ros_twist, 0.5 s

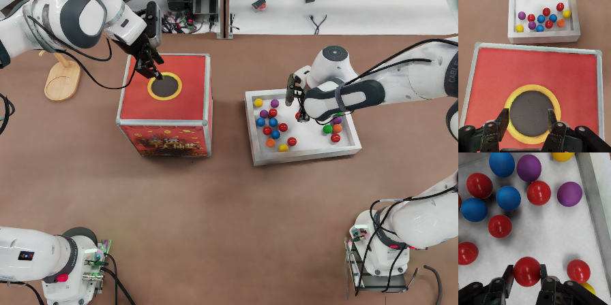R 453 -330 86, 1 1 -100, 97 -26 1, 34. L 487 172 366, 1 -35 -94, -100 0 -1, 52. Camera -73 23 1027, 38 -5 -92, -9 -100 2

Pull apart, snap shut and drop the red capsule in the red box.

right_twist: {linear: {x: -0.105, y: 0.170, z: 0.203}, angular: {x: 0.49, y: -0.06, z: 0.13}}
right_gripper: {position: 0.000}
left_twist: {linear: {x: -0.146, y: -0.039, z: 0.051}, angular: {x: -0.37, y: 0.00, z: 0.01}}
left_gripper: {position: 0.052}
